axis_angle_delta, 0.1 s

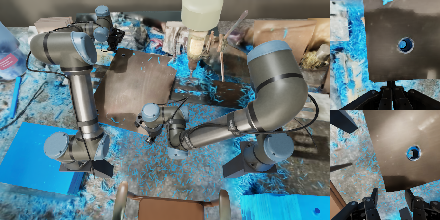R 105 60 18, 1 0 -100, 86 -50 1, 55. L 728 365 20, -1 1 -100, -96 27 1, 1. Camera -228 -15 1005, 45 2 -89, 1 -100 -2

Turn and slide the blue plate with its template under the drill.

right position: 0.0 0.4 0.0; rotation: -0.01 0.00 -1.00 6.5; gripper: 5.5
left position: 0.2 -1.2 -0.1; rotation: -0.41 -0.24 -0.88 1.4; gripper: 0.0
